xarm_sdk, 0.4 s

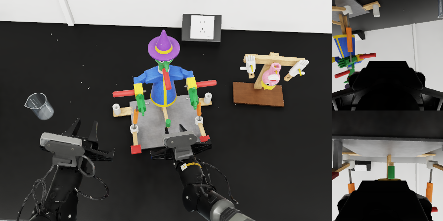R 477 -45 89, 92 16 -36, -18 98 -1, 35. L 445 175 200, 98 -13 -17, 15 98 13, 34. Camera 135 -4 824, 49 -2 -87, -3 -100 1
right.set_servo_cartesian([477.1, -45.0, 89.2, -179.0, 69.0, -168.8])
right.set_gripper_position(350)
left.set_servo_cartesian([445.2, 174.5, 199.8, 142.3, 77.9, 134.2])
left.set_gripper_position(342)

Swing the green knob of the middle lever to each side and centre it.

right.set_servo_cartesian([476.2, -38.8, 87.2, -176.5, 68.6, -164.9])
right.set_gripper_position(358)
left.set_servo_cartesian([445.1, 174.5, 199.9, 141.9, 77.9, 133.8])
left.set_gripper_position(356)
